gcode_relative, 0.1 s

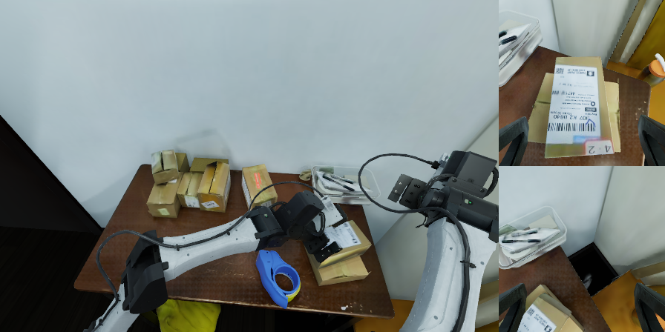R 313 -479 327, 61 -40 -68, -54 -84 1, 97. L 274 -273 200, 27 -77 -58, -93 -36 5, 97. Camera -51 -66 791, 69 3 -72, 6 -100 1

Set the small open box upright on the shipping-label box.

T1 G91 G1 X0.0 Y0.0 Z0.0 A0.0 B0.0 C0.0 S97.9
T2 G91 G1 X3.2 Y27.5 Z14.1 A0.0 B0.1 C3.1 S98.2
